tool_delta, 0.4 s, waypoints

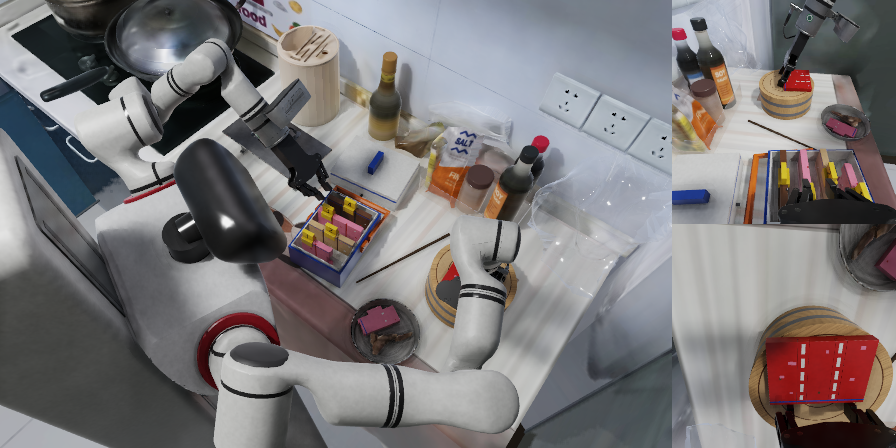R 282 878 452, 23 91 33, -82 -1 57, 63. L -33 821 602, 60 71 -37, -53 0 -85, 21. Camera 978, 0 84 54, 100 0 0

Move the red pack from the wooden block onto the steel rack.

R527487489511499522501 L500500500500500500501
